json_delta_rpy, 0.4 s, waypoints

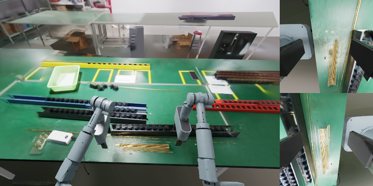R 529 -219 175, 1 0 -100, -100 4 -1, 88. L 522 186 155, -1 0 -100, 100 -4 -1, 88. Base. Camera 120 -1 871, 75 -1 -66, 0 -100 1

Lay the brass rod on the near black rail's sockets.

{"right": {"position": {"x": 0.1, "y": 0.0, "z": 0.2}}, "left": {"position": {"x": -0.1, "y": -0.2, "z": 0.2}, "rotation": {"roll": -0.1, "pitch": 0.0, "yaw": -0.1}}, "base": {"forward": 20.5, "left": 0.0, "turn_left": 0.0}}
